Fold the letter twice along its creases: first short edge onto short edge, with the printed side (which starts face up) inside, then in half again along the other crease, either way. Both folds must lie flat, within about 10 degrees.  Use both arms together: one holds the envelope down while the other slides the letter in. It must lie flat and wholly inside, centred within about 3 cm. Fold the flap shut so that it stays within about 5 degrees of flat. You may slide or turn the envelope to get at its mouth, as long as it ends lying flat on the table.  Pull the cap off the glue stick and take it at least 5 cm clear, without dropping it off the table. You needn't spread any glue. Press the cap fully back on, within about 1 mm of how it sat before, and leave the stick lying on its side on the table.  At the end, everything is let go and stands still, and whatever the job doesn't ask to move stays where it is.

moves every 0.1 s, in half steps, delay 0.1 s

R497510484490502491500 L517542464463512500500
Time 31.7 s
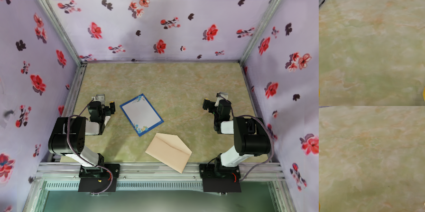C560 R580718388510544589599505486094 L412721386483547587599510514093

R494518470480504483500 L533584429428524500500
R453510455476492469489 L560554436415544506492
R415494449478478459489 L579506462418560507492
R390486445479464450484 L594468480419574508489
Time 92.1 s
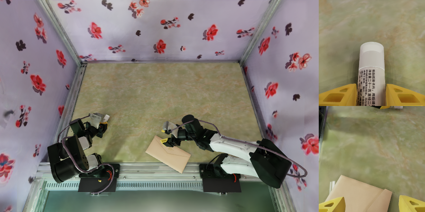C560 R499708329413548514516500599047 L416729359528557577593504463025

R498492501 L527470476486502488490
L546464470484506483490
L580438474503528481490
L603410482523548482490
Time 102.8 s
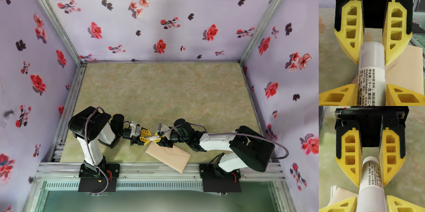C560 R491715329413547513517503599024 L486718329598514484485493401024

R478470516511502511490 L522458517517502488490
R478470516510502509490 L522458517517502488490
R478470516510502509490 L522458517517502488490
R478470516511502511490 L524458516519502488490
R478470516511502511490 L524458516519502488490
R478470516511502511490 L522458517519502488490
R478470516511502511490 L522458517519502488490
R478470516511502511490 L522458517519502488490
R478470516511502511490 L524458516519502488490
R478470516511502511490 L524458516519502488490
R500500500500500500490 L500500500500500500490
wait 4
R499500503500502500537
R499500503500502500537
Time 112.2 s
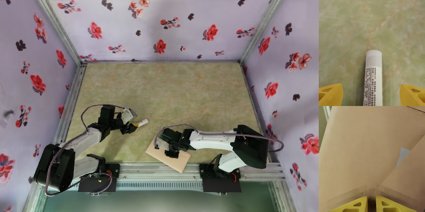C560 R507731316468595505517501598005 L465716353569560541550501414050

R524520494499502487500
R524520494499502487500
R524520494499502487500
R524520494501502487500
R524520494499502487500
R524520494499502487500
R524520494499502487500
R524520494499502487500
R524520494499502487500
R524520494499502487500
R524520494499502487500
R524520494499502487500
R524520494499502487500
R524520494499502487500
R524520494499502487500
R524520494499502487500
R524520494499502487500
R524520494499502487500
R524520494499502487500
R524520494499502487500
R512506497499502487500
R503492501499502487500
R503472501499502487500
R503450501500500489500
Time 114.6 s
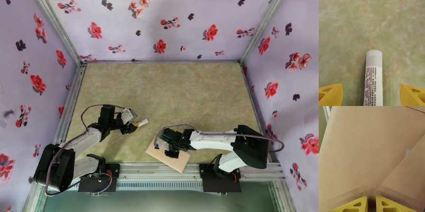C560 R507730316469595505518501598005 L465716353569560541550501414050

R508440503501500497500
R517436504504500505500
R535428516511500541525
R548422525517500571525
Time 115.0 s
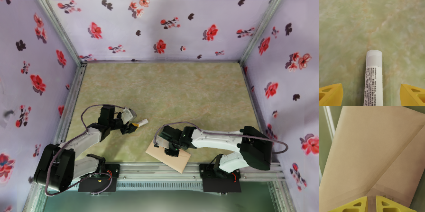C560 R508722317464593507519500598016 L465716353569560541550501414050

R562432532521496595537
R548430532525488611524
R523438523525482596520
R508440508524474577508
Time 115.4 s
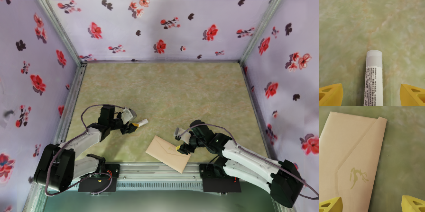C560 R524717326428565524533501594055 L465716353569560541550501414050

R483442490519468550505
R478454483515470531500
R476462484512476519500
R482472488510482513500
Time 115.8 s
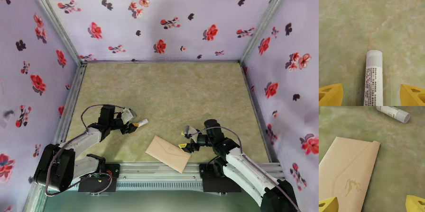C560 R523712325416550520524501597060 L465716353569560541550501414050

R488478492508488509500
R491482493505490507500
R491486495504492505500
R495488498503496503500
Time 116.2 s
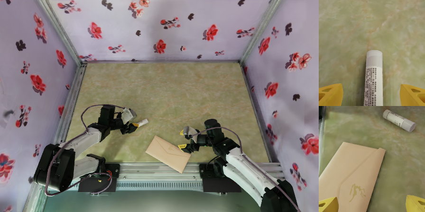C560 R522711324414547518520500598060 L465716353569560541550501414050

R496490500
R498492501
R499494503
R499494503
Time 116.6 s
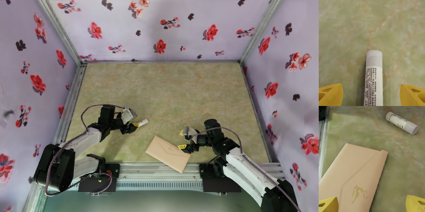C560 R522711324413547517519499598060 L465716353569560541550501414050

R499494503
R499494503
R500496504
R500496504
R500496504
R501498502
hold
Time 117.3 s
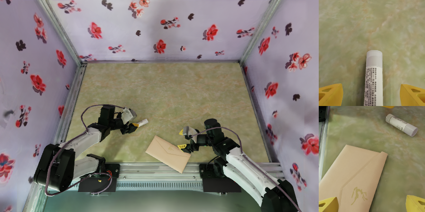C560 R521710324413546517518499598060 L465716353569560541550501414050

hold
R503504501
R503504501
hold
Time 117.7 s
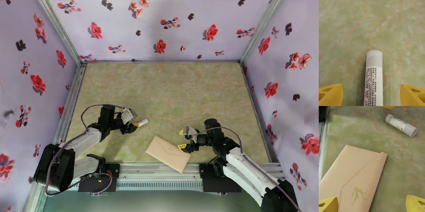C560 R521710324413546517518499598060 L465716353569560541550501414050

hold
hold
hold
hold
